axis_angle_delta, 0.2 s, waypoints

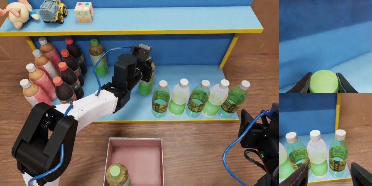R 262 -334 277, 96 -9 -28, -10 -100 0, 50. L 544 -55 207, 86 -46 -23, -47 -88 0, 28. Camera 24 -21 741, 56 0 -83, -2 -100 -1

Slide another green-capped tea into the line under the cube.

right position: 0.0 0.0 0.0; rotation: 0.46 0.88 0.13 0.1; gripper: 5.1
left position: 0.3 7.4 5.0; rotation: -0.18 -0.40 0.90 11.0; gripper: 0.0
